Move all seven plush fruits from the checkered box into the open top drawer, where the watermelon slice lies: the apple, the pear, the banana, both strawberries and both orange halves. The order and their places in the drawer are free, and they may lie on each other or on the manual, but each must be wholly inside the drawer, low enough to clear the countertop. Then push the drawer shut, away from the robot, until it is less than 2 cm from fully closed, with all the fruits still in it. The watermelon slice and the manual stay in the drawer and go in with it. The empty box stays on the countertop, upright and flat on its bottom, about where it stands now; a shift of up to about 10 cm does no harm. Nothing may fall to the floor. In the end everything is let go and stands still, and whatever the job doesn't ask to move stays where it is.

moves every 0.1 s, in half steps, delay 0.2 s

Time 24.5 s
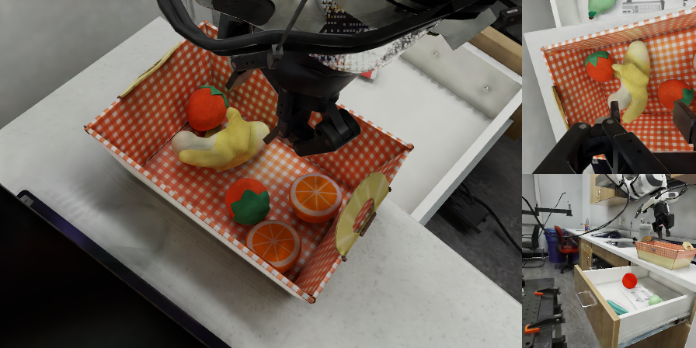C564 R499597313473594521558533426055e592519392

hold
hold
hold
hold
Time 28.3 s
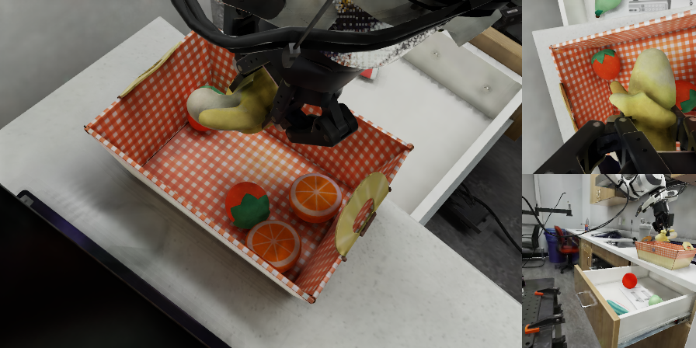C564 R499594314470593522558536427037e593518392

R511488517
R511490517
R509490516
R510488514
R510488512
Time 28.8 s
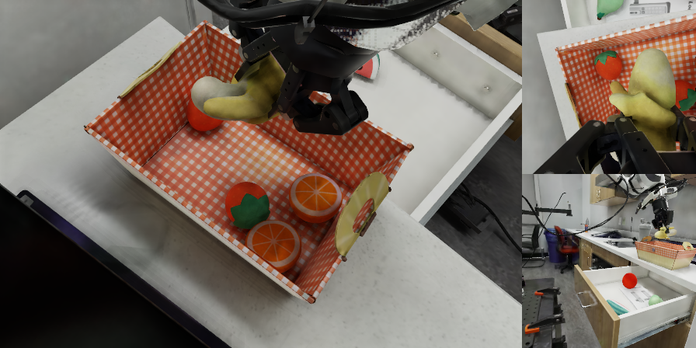C564 R500592314470593523557537427037e594517393

R509490510
R506492507
R503496503
R501500503
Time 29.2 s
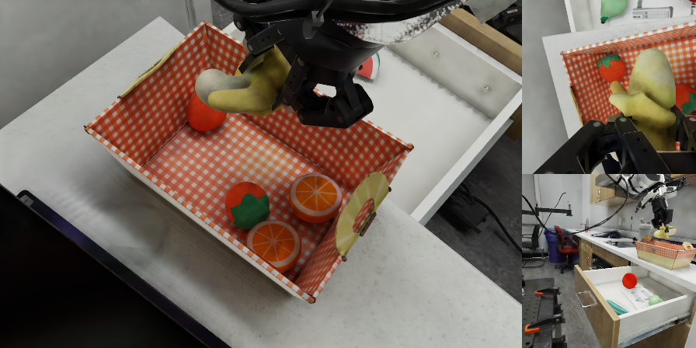C564 R501591316470592525557538427037e595516393

hold
R498504499
R497502497
R497500497
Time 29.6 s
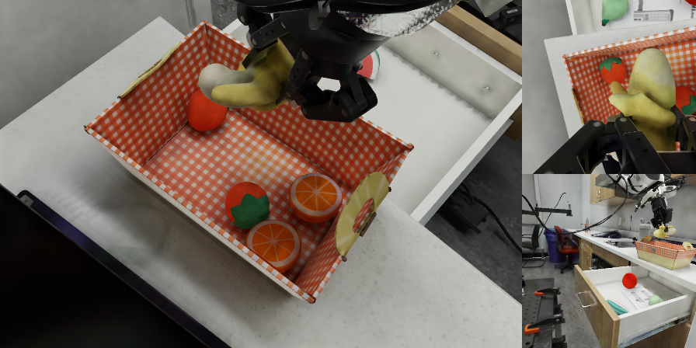C564 R501590316470592525557538428036e595515394

R498500495
R498500495
R498500495
R497500497
R497500497
R497500497
R497500497
R497500497
R497500497
R497500497
R497500497
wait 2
R509502516
R519502535500496500490
R543510575497492497490
R569514613496486492490
R592528645496480488490
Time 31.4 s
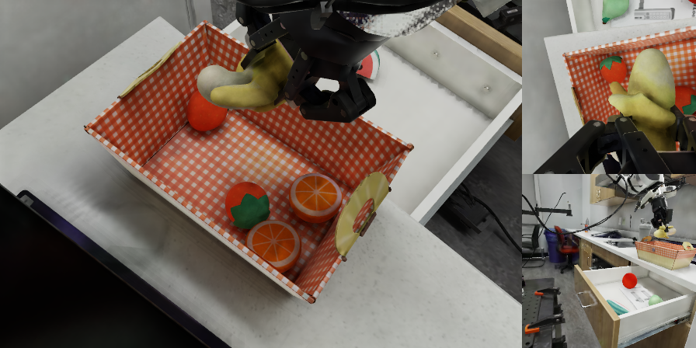C564 R501591317469592524558538428036e596513395

R609540661495476485490
R612572658494470483490
R611606651492468482490
R592638621492466482490
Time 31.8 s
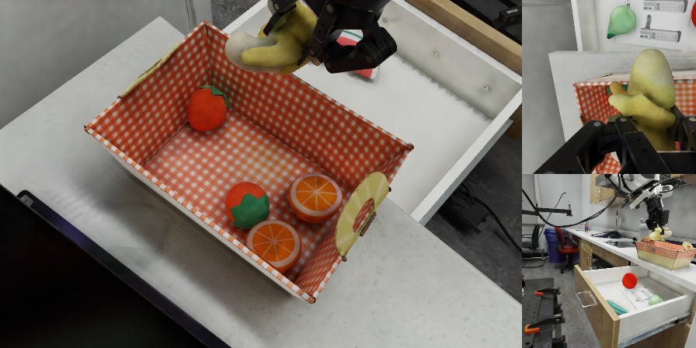C564 R508594331470593520565535433036e602501406

R571654590491468484490
R551660559491468484490
R536664537491470484490
R525664520491474484490
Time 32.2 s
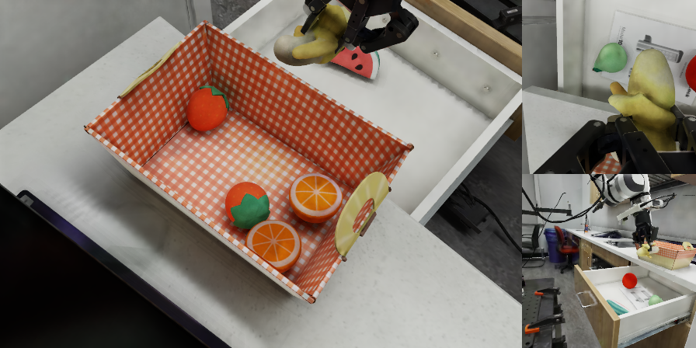C564 R518614347475596512578528444036e605495416

R518668509491478484490
R510660502491484488490
R506650496493490491490
R503626492494496493490
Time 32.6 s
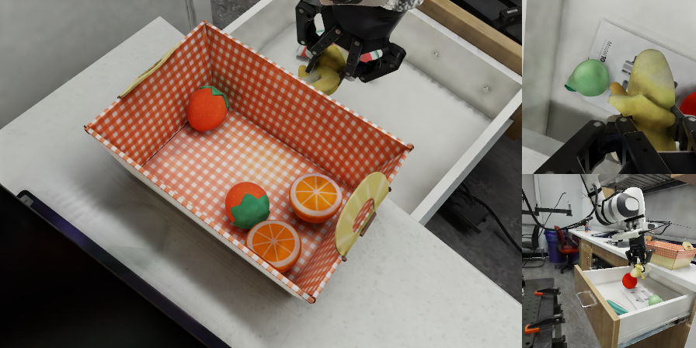C564 R522637352479598506587521455036e599499412

R502606490496500494490
R499576487498502495490
R495554485
R495536485497504497524
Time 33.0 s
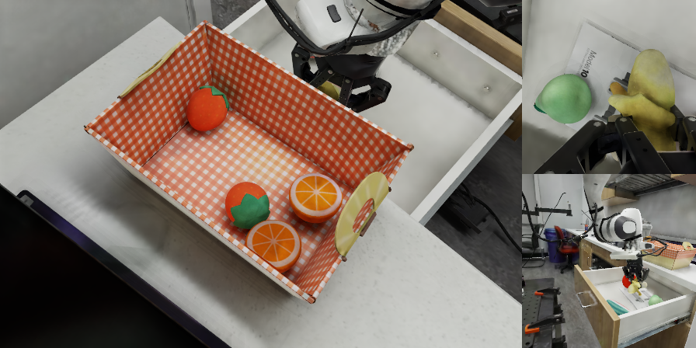C564 R523656353481598505589519459036e592507404

R495524485495504496524
R496516488495504496524
R497510490495504496518
R499488491497504497508
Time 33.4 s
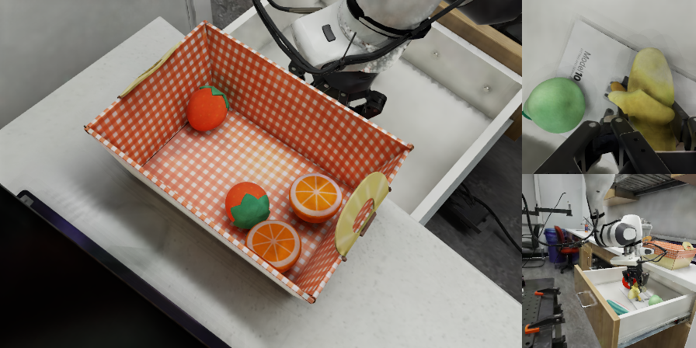C564 R523661353482598505590519460047e590511401

R499466491497504497500
R501420492
R504374495498502495500
R507338498496496492500
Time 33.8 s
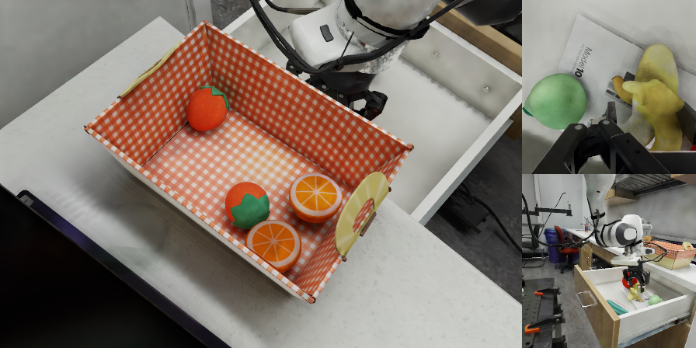C564 R522660352481598504589519459060e590510402

R511316498497490490500
R515310499495484490500
R519314501494480487500
R514324490494476487500
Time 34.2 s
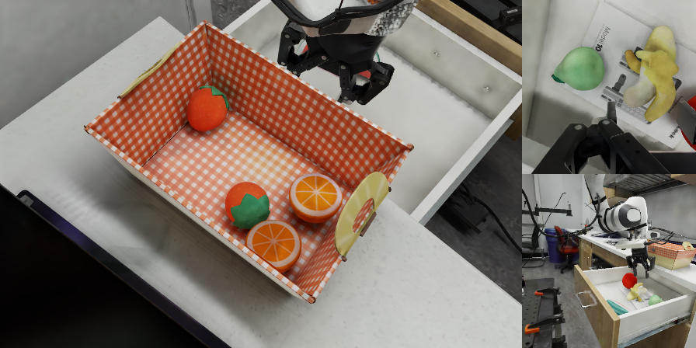C564 R519639349481598502591518463060e596502410

R509332480494474487500
R488354445494472487500
R472376413492472486500
R456414382492472486500
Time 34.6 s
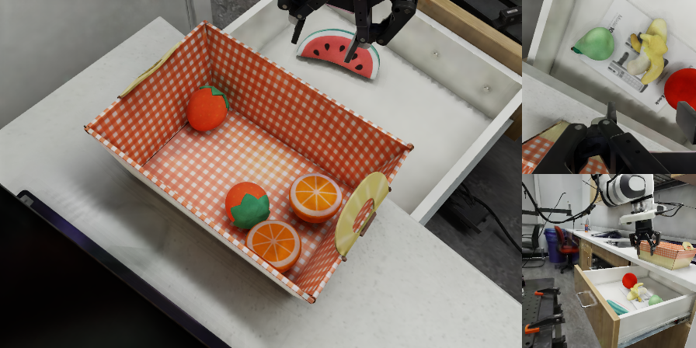C564 R518613346483599497595515474060e603493421

R442448362493472485500
R433484356495476485500
R430508355495478485500
R432524366497482486500
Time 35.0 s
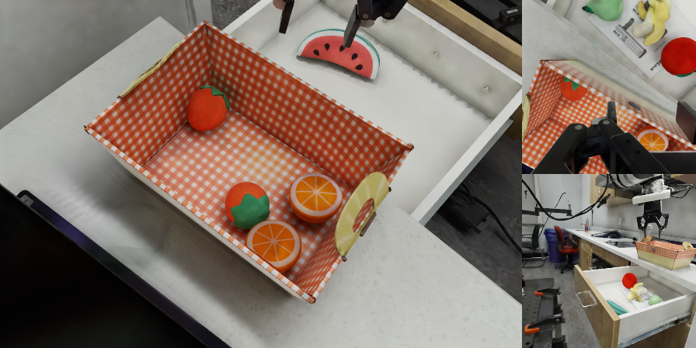C564 R513596332487599491598512488060e602495419

R439526377497486486500
R449522394496490488500
R459516408496492488500
R470512430495494490500
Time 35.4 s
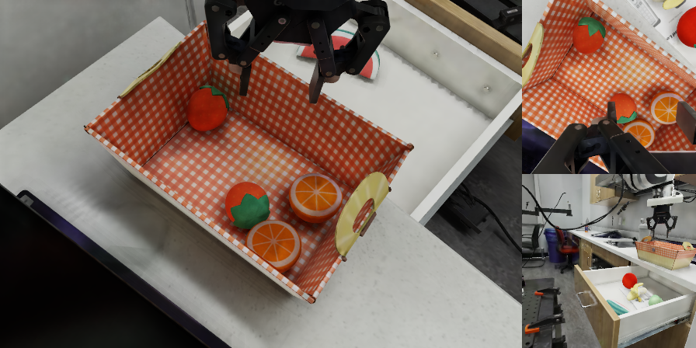C564 R504597315490599490599510497060e591506408

R480508444495496490500
R490506462495498490500
R499504474495500490500
R504504482495500490500
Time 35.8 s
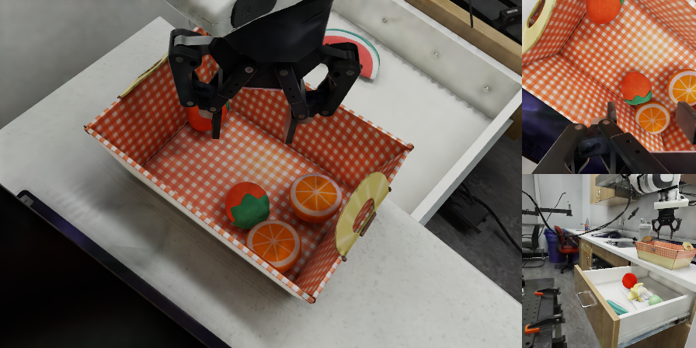C564 R498599307490599489600510500060e586515402

R507502488497500490500
R510502491497500490500
R510504491497500490500
R507504492497500490500
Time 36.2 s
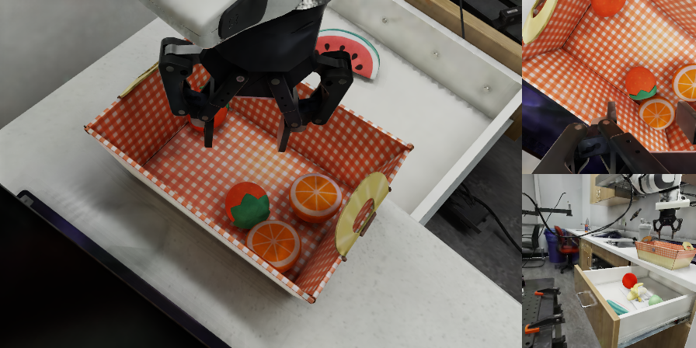C564 R497599305491599489600509500060e584517400

R504504495498500495500
hold
hold
hold
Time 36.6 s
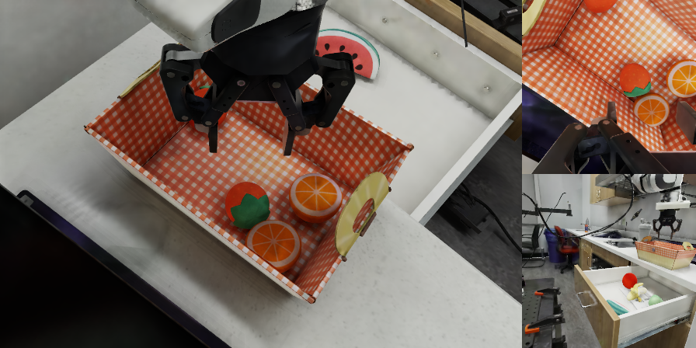C564 R498599304495599488600505500060e583518400

hold
hold
hold
hold
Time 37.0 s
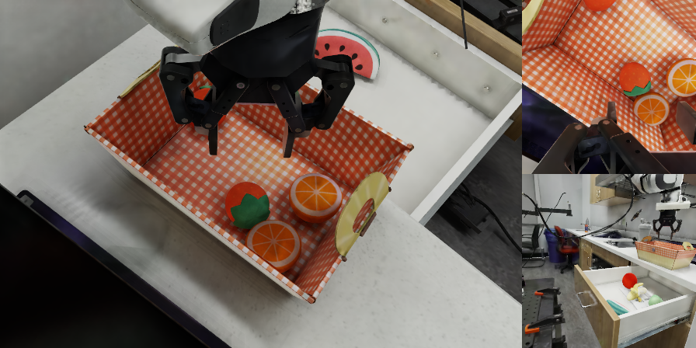C564 R498600304495599487600505500060e583519400

R496522499
R493544495501502498500
R491574490
R487594484497504497500
R483590481496504499500
R482592479
R483588477
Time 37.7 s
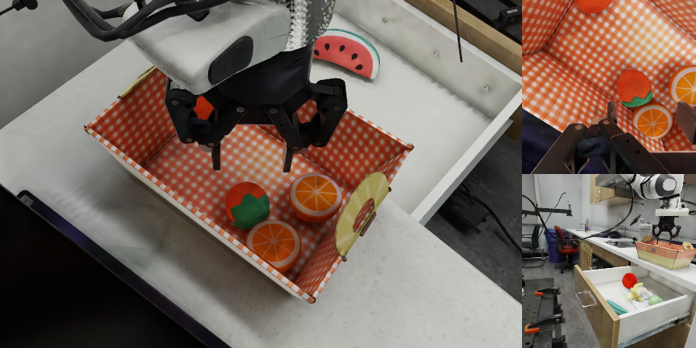C564 R499609304497599489600503500060e581522398

R485580477
R487572478
R489554479
R490538481
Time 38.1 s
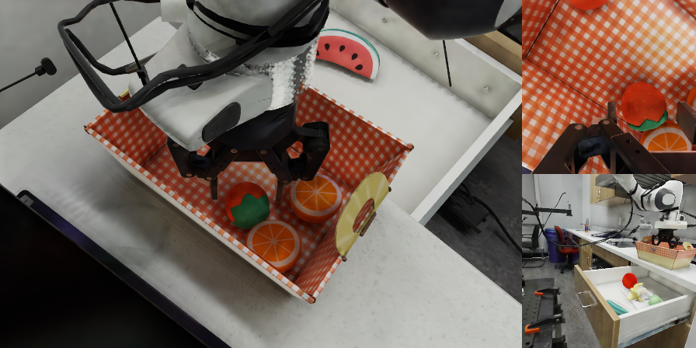C564 R498622302498599488600502499060e579528396

R491522484495502502460
R492514486497502503460
R492508486497502503460
R493506489497502503460
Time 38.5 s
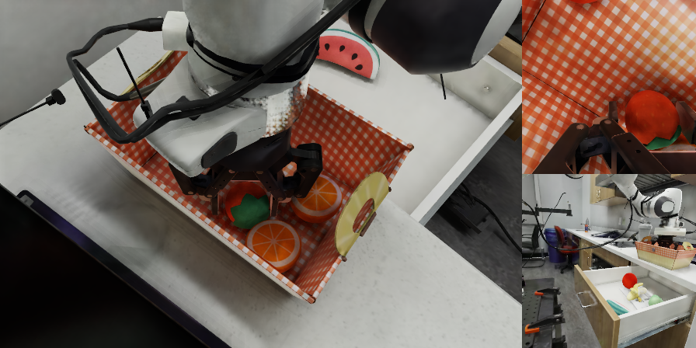C564 R497628301498599488600502499053e578532394

R493506489497502503460
R495506490497502503460
R496486494497502503461
R499466497
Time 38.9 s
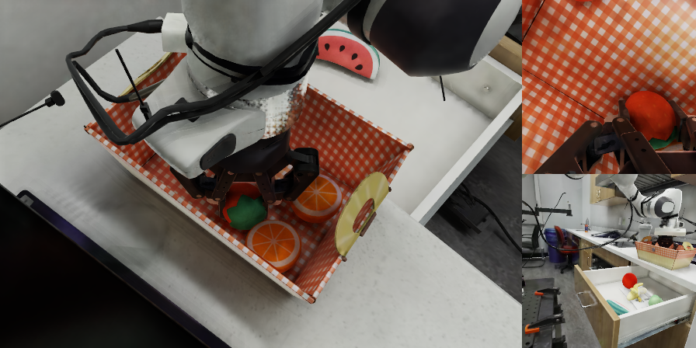C564 R497628301498599488600502499040e578532394

R505424508
R512386519
R522354532
R534338542
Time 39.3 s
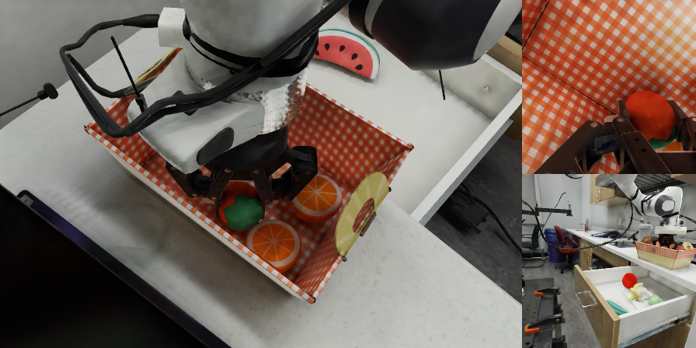C564 R496624300496599486600503499040e578530395

R538348548
R542366549504502495490
R539404544504502495490
R533436538504502495490
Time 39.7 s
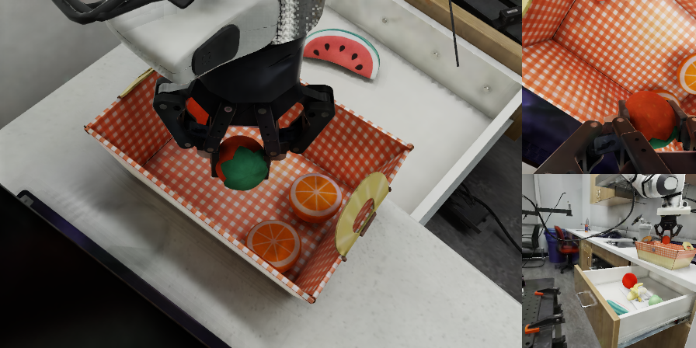C564 R497602302495599485600505499040e581521399

R527470531
R521490525
R518500521
R516502521
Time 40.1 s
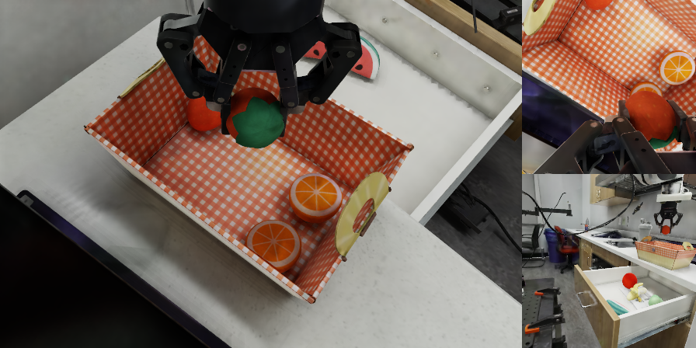C564 R499591304496599485600504499040e584516402

R517498519
R515496518
R513494516
R512494513
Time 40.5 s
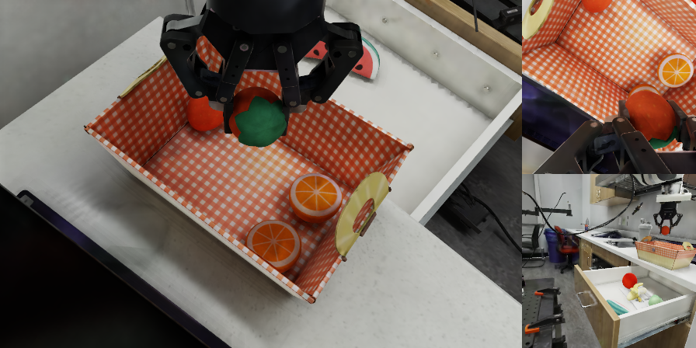C564 R500591305497599486600503499040e584515402

R507496509
R505498504
hold
hold
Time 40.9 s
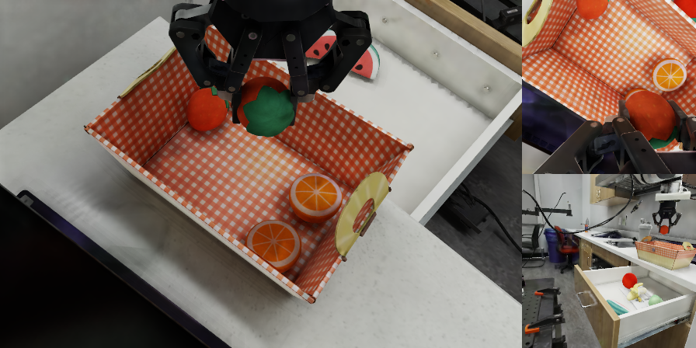C564 R501590307497599487600502499040e585513403

R497502497
R495502496
R495502496
R495502496
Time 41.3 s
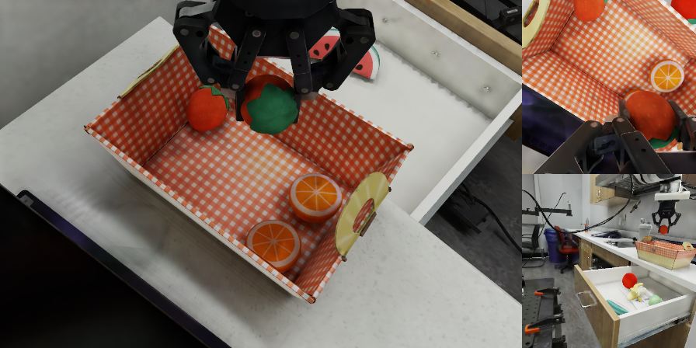C564 R502591307498599487600502498040e586513404

R495502496
R495502496
R495502496
R495502496
R495502496
R495502496
R495502496
R495502496
R495500496
R495500496
R495500496
R497500497
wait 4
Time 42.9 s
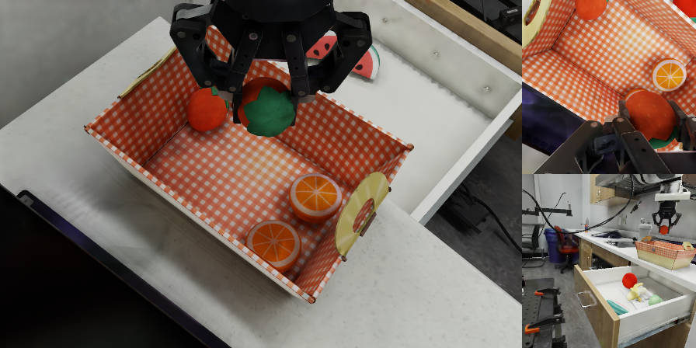C564 R501591307497599487600502498040e585513403

hold
R517502513
R534506523
R575514551499504497490
R614518578500508496490
R647522603498512493490
R667522621496516492490
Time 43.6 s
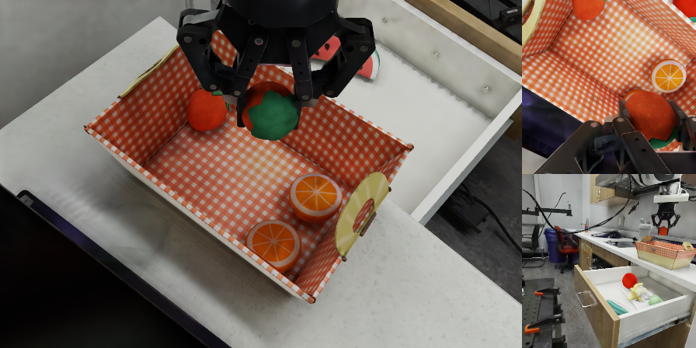C564 R503593308497599486600502497040e587511405

R672538629496518492490
R673554634496520492490
R660582627496520492490
R646602618496520492490
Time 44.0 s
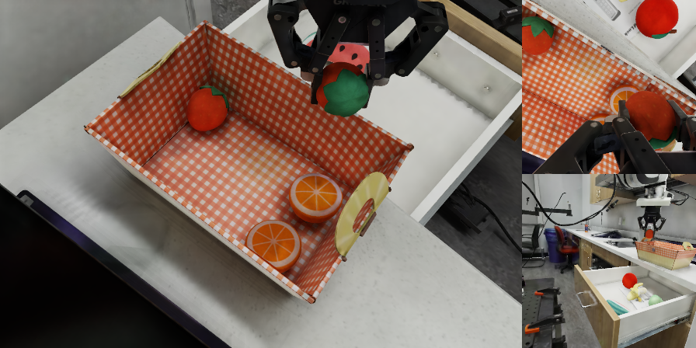C564 R521598318500599484600498491040e597499414

R621622600495520492490
R601636584495520492490
R583644571495520492490
R572650560496518492490
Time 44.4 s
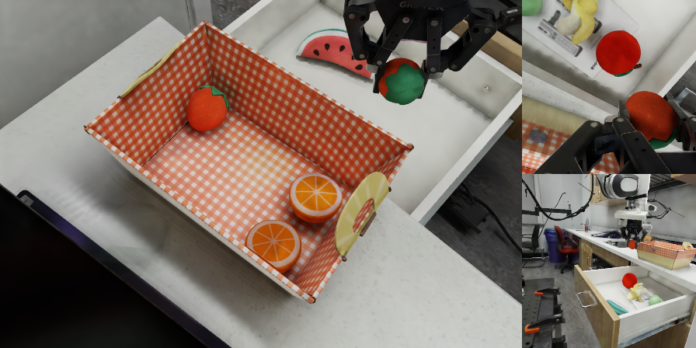C564 R539614331503598481598493481040e605493421

R557656547496514494490
R544660536496510494490
R530654524497506497490
R515644516
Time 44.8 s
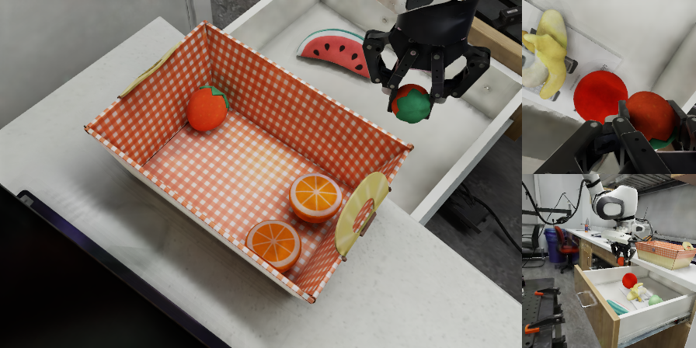C564 R549636338505598479595488471040e602495417

R507622511
R503602503
R499572497
R498550495
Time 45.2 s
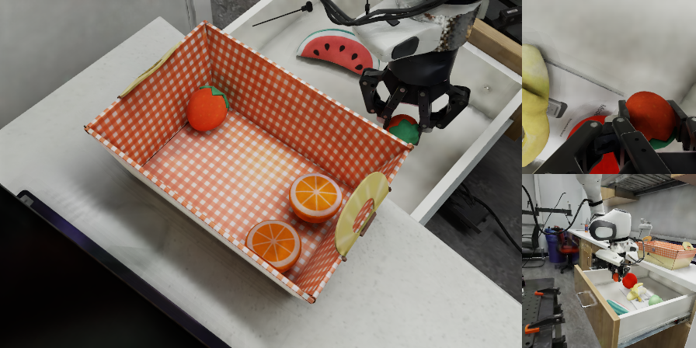C564 R552657342506598479594487467040e593504409

R498528495498496499524
R500516496498496499524
R501506496497496501524
R503502499497496501517
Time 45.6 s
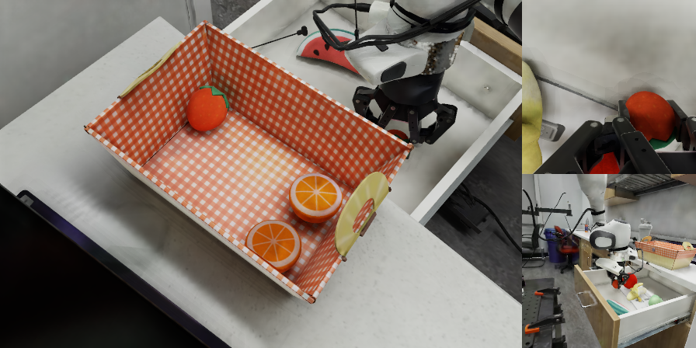C564 R552666341506597479594487467043e587510405

R504478501497496501508
R504458501
R503410503498494499500
R506364507500492500500
